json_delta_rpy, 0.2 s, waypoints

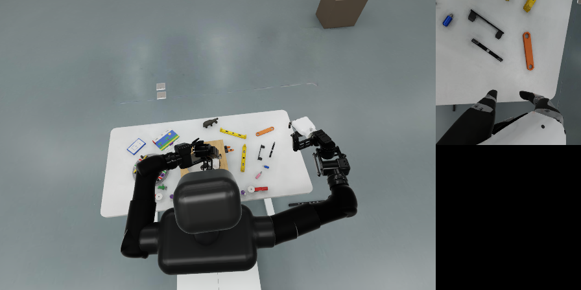R 489 -445 171, 29 23 -93, 93 15 33, 31, tips -3 139 200, -3 174 212, -19 118 166, -41 123 160, -62 131 156. L 369 13 41, -7 54 -84, 15 -82 -55, 15, tips 13 122 200, 15 159 215, 27 115 170, 49 119 164, 70 124 158. Camera -108 -35 1151, 49 -3 -87, -8 -100 -1

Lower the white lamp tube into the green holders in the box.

{"right": {"position": {"x": 0.0, "y": 0.2, "z": 0.2}, "thumb": {"thumb_x": 0.0, "thumb_y": -0.4, "thumb_z": 0.2}, "index": {"index_x": 0.0, "index_y": 0.2, "index_z": 0.0}}, "left": {"position": {"x": 0.5, "y": -0.1, "z": 0.4}, "rotation": {"roll": 0.0, "pitch": -0.1, "yaw": -0.3}, "grip": 0.36, "thumb": {"thumb_x": -0.1, "thumb_y": -3.4, "thumb_z": 1.1}, "index": {"index_x": -0.3, "index_y": 7.8, "index_z": 0.8}}}
